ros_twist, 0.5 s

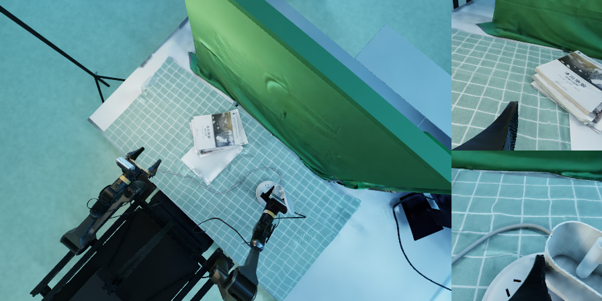R 479 -260 80, 82 8 -56, 10 -100 0, 66. L 198 316 200, 94 8 -32, 14 -97 18, 100. Camera 385 22 1096, 7 6 -100, 67 -74 0

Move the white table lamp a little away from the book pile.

right_twist: {linear: {x: 0.066, y: -0.083, z: -0.046}, angular: {x: -0.01, y: 0.01, z: -0.18}}
right_gripper: {position: 0.024}
left_twist: {linear: {x: 0.063, y: -0.002, z: 0.051}, angular: {x: -0.44, y: 0.28, z: 0.16}}
left_gripper: {position: 0.100}
